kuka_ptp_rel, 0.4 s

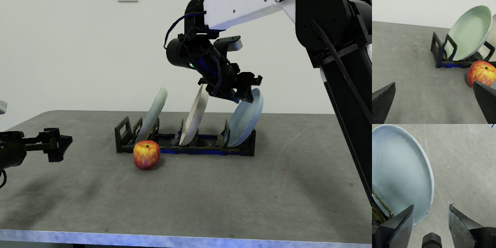R joints 42 119 112 -81 51 81, 402 -135 179, 51 -58 -63, -68 -72 11, 35. L joints -2 0 0 -11 8 -8, 236 270 121, 96 -16 -21, -13 -98 16, 88. Camera -224 -51 326, 94 8 -32, 9 -100 0

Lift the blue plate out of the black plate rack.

R: PTP_REL {A1 -2.87, A2 -0.94, A3 -5.47, A4 7.74, A5 -0.16, A6 -4.56}
R: GRIP(26.9)
